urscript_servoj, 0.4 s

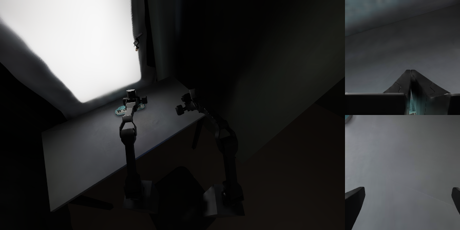R joints 21 129 113 -32 -16 -7, 539 7 131, 51 49 -71, 60 -79 -12, 86. L joints 12 151 125 -6 0 0, 685 396 51, 83 17 -54, 20 -98 0, 0. Camera -112 38 863, 62 4 -78, 5 -100 -1
servoj([0.3660, 2.2442, 1.9716, -0.5533, -0.2793, -0.1252]) # right
rq_move(1) # right
servoj([0.2122, 2.6318, 2.1790, -0.1114, 0.0079, 0.0075]) # left
rq_move(255) # left

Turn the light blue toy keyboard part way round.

servoj([0.3619, 2.2436, 1.9718, -0.5539, -0.2779, -0.1273]) # right
rq_move(0) # right
servoj([0.2116, 2.7059, 2.2509, -0.1097, 0.0084, 0.0055]) # left
